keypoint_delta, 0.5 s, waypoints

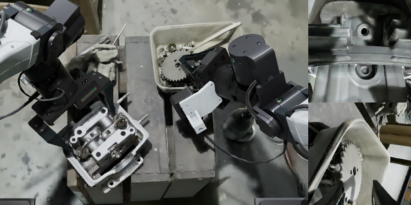R 114 868 338, -59 63 50, -47 -78 42, 30. L -69 848 215, 44 78 -44, 70 0 71, 98. Camera 941, 5 95 29, 100 -5 0

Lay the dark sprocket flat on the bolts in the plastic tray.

R506500494505507494499503500 L497492505503500503497500497
